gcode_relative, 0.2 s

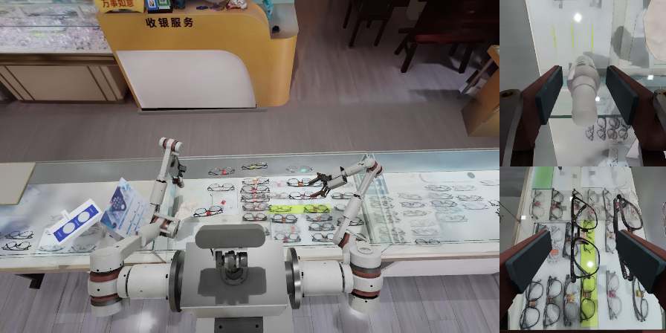R 494 -353 76, 0 66 -75, 100 1 0, 65. L 570 316 67, 0 0 -100, -100 0 0, 46. Camera -165 -45 1338, 54 0 -84, -2 -100 -1

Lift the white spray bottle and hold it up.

T1 G91 G1 X0.0 Y0.0 Z0.0 A0.0 B0.0 C0.0 S67.1
T2 G91 G1 X1.6 Y-0.4 Z2.2 A0.0 B-0.1 C-0.3 S0.0
